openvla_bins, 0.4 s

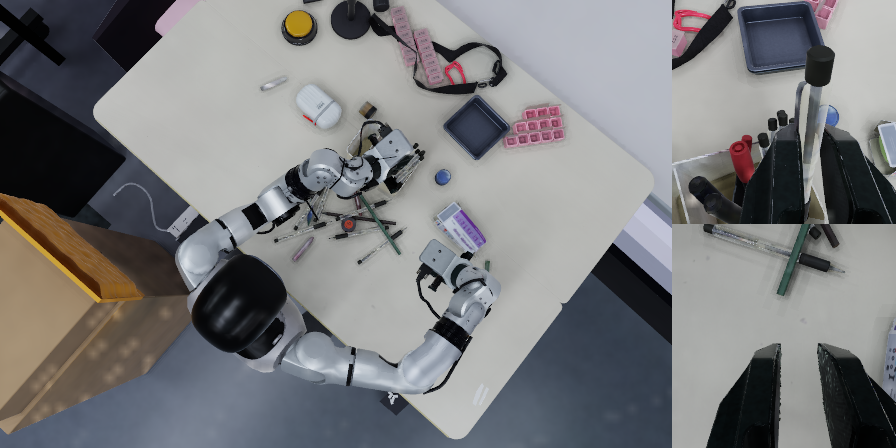R 195 78 1192, -43 -21 88, 58 -81 9, 16. L 141 -136 1137, 73 -30 62, 51 84 -19, 9. Camera 1328, -1 -11 -99

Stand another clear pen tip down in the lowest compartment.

128 128 128 128 128 128 50 127 131 156 124 128 119 0
